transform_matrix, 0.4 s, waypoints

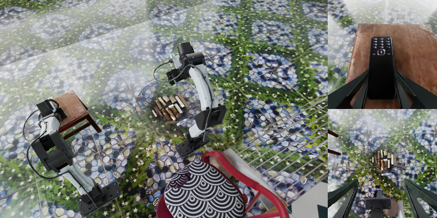R 277 -336 462, 45 0 -89, -2 -100 -1, 98. L 526 337 263, 66 9 -74, 14 -99 0, 50. Camera -253 63 1205, 45 -27 -85, -51 -86 0
right matrix: 0.891 -0.022 0.453 0.277 -0.025 -1.000 0.000 -0.336 0.453 -0.011 -0.892 0.462; gripper: 0.098
left matrix: 0.735 0.138 0.664 0.526 0.103 -0.990 0.092 0.337 0.671 0.001 -0.742 0.263; gripper: 0.050

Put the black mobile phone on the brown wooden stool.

right matrix: 0.891 -0.022 0.453 0.277 -0.025 -1.000 0.000 -0.336 0.453 -0.012 -0.892 0.462
left matrix: 0.730 0.138 0.670 0.528 0.102 -0.990 0.093 0.337 0.676 0.001 -0.737 0.261; gripper: 0.073
